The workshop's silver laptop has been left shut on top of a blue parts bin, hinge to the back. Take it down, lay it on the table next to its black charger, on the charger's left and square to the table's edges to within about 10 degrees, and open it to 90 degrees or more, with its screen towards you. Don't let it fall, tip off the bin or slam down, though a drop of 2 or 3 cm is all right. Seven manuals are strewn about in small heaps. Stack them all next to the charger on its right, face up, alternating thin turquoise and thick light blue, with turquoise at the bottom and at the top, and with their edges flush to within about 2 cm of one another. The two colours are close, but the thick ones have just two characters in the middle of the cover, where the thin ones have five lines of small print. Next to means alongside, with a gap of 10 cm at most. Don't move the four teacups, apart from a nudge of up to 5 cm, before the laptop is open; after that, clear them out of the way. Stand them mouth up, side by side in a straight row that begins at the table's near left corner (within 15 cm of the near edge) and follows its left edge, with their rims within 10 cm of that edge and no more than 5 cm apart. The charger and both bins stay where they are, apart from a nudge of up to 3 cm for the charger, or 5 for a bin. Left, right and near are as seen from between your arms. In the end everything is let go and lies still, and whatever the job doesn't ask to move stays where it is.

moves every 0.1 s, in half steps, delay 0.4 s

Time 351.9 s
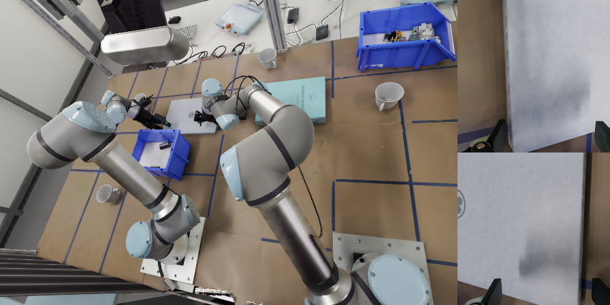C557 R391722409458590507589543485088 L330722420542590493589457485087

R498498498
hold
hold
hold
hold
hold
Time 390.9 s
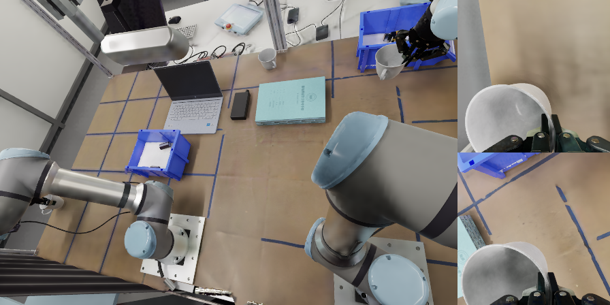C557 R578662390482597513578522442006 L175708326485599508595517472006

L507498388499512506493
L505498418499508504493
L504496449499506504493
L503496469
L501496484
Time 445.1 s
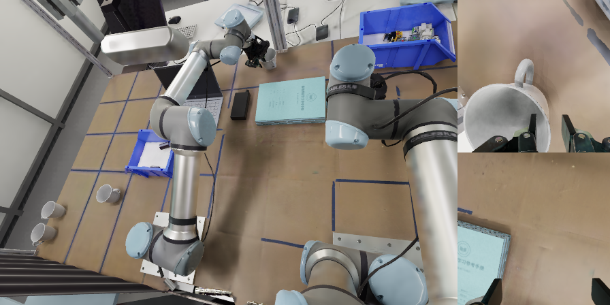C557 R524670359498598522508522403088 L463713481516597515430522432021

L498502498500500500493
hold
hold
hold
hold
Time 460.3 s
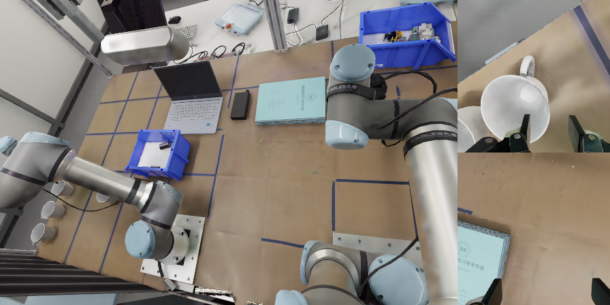C557 R524670359498598522508522403088 L183702359486597483562522575042

hold
hold
hold
L502500498
L505498493500504498500
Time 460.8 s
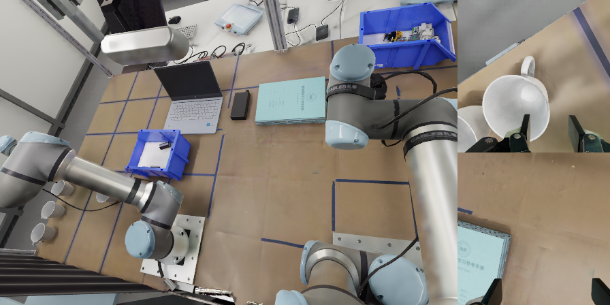C557 R524670359498598522508522403088 L183701359486597483562523575042

L510494488499508496500
L519490479501516496500
L528484469501522494500
L537478462501530492500
L543472455503536491500
L553470449502544490500
L560466444502550490500
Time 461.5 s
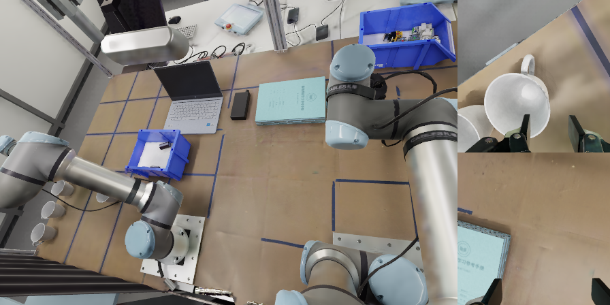C557 R524670359498598522508522403088 L184700359486598483565522573042

L569466438504556489500
L579464435504560489500
L589464433504564489500
L597466432505568491500
L605468431505572491500
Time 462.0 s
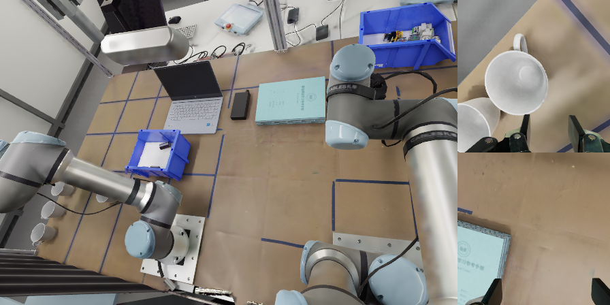C557 R524670359498598522508522403088 L191695352487598487579518558042

L611472432507576493500
L617476433507578495500
L622480436507580495500
L626486440508580497500
L631492443508580499500
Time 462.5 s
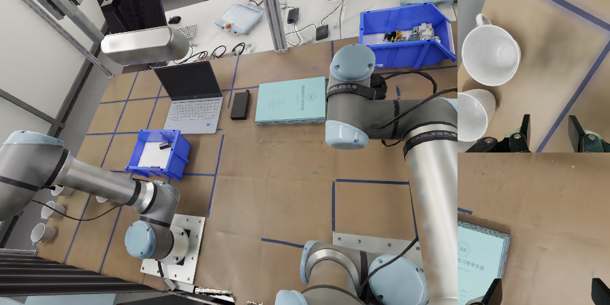C557 R524670359498598522508522403088 L204689342489599493595513529042

L631498447508580501500
L632504451509580503500
L631508457509578505500
L630514461507576505500
L626518466507574507500
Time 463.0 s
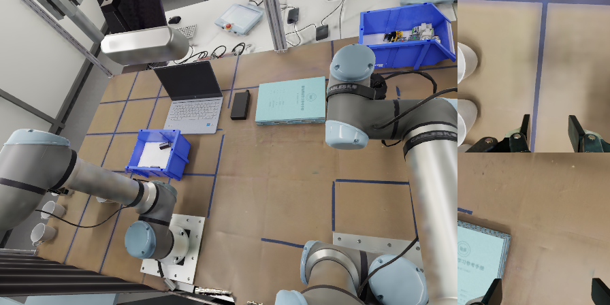C557 R524670359498598522508522403088 L222686333490599501599510488042

L623522471507570507500
L616526476507568509500
L608528481506564509500
L601528484506560509500
L591528488506554509500
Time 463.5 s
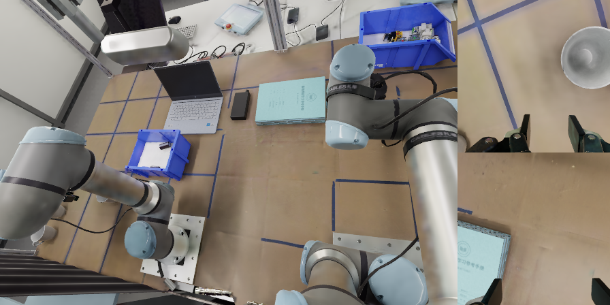C557 R524670359498598522508522403088 L242687326490599509586513450042

L582528491504548510500
L572526493503540508500
L560524495503534508500
L546520497503526506500
L534516497503520504500
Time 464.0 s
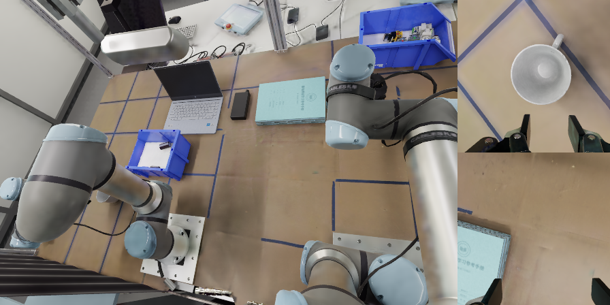C557 R524670359498598522508522403088 L258690323489598516564519426042

L522512499502512502500
L512508500500508502500
L506506499
L504504499
L502504500
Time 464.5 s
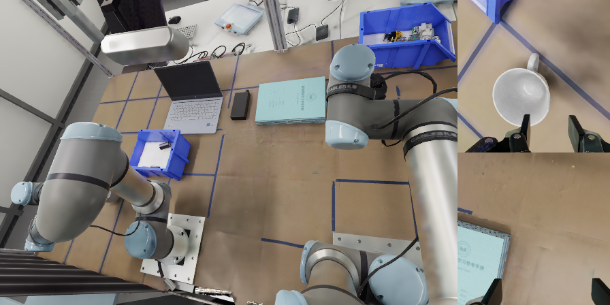C557 R524670359498598522508522403088 L266693323489598519550522416042

hold
hold
hold
hold
hold
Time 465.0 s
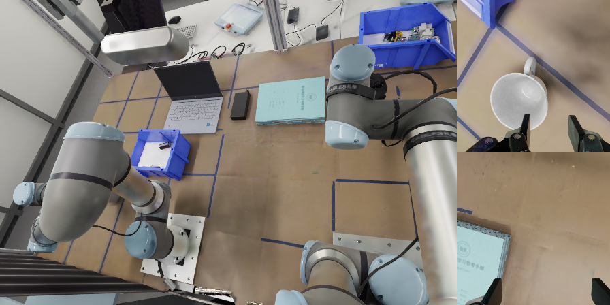C557 R524670359498598522508522403088 L267694323489597519547523415042

L498510500
L498520502
L497532505
L497540507
L495544507
L495544507
L495542507
L497536507
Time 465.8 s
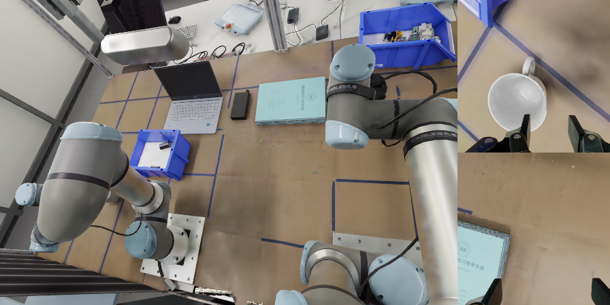C557 R524670359498598522508522403088 L267696323489597519548522415042

L497532507
L497530507
L497528505
L499526504
L499524504
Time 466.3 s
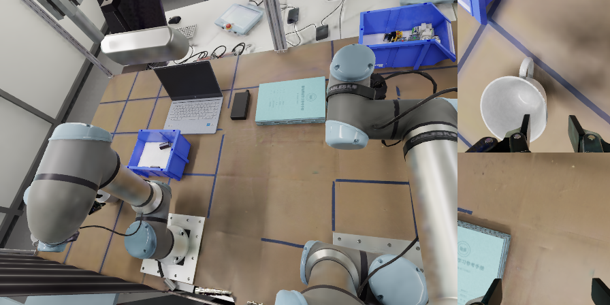C557 R524670359498598522508522403088 L266702324489597519548522415042

L499522504
L499522504
L499520504
L499518504
L499516504
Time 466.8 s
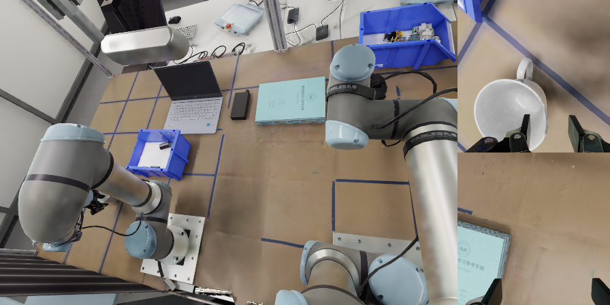C557 R524670359498598522508522403088 L266706324489597519548522415042

L499514504
L498512502
L498510502
L498508502
L498508502
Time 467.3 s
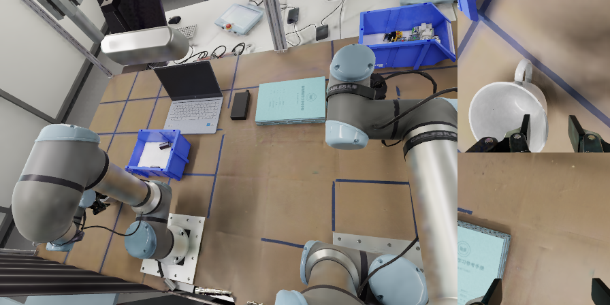C557 R524670359498598522508522403088 L266709325489597519548522415042

L500508502
L500508502
L500508502
L500508502
L498508502
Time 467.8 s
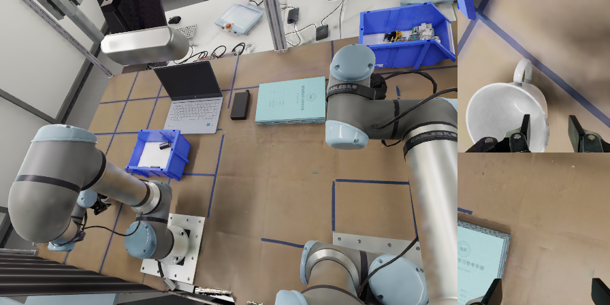C557 R524670359498598522508522403088 L265711325489597519548522415042

L498508502
L498508502
L500508502
L500506502
L500504502
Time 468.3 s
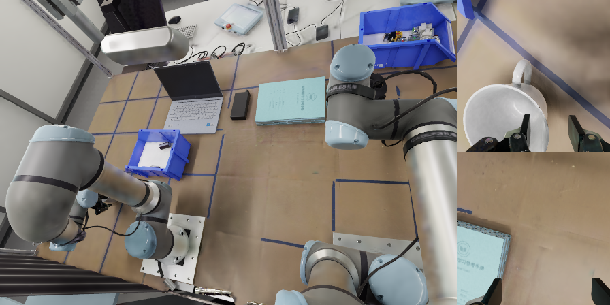C557 R524670359498598522508522403088 L265712325489597519548522415042

hold
hold
hold
hold
L500500500500500500460
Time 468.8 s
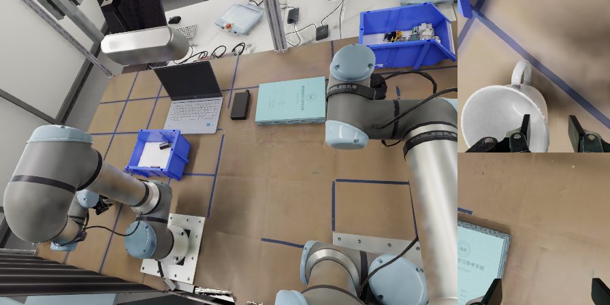C557 R524670359498598522508522403088 L265713325489597519548522415042

L500500500500500500460
L500500500500500500460
hold
L500500500500500500472
L500500500500500500487
L500500500500500500493
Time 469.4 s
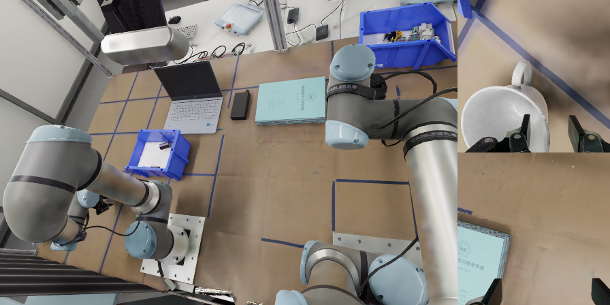C557 R524670359498598522508522403088 L265713326489597519547522415035

L500500500500500500493
L500500500500500500493
hold
hold
hold
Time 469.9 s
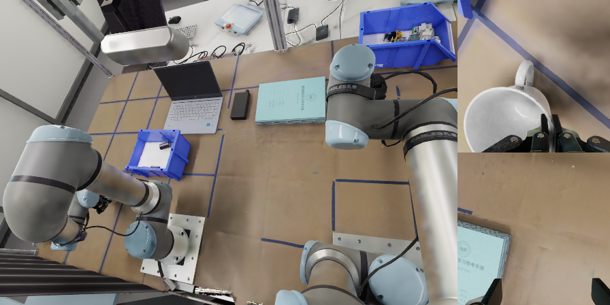C557 R524670359498598522508522403088 L265713326489597519547523415007

hold
L500496500
L500490500
L500466500
L500440500
L496428501
L498424500
L498442500
L498460500
L498476500
L498486500
L498494500
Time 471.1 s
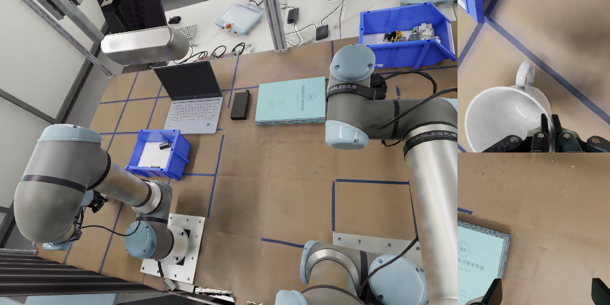C557 R524670359498598522508522403088 L265706326489598519548522415007

L498498500
hold
hold
L498504500
L498504500
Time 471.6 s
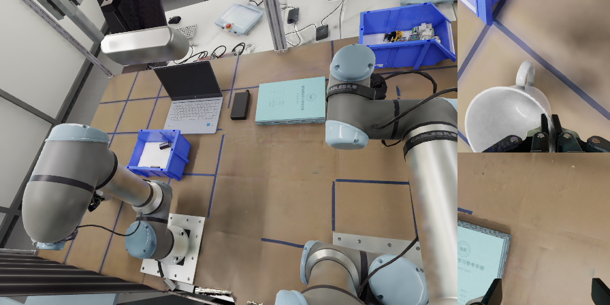C557 R524670359498598522508522403088 L265702326489597519548522415007

L500504500
hold
hold
hold
L494498501500498498493
L471486507500494498493
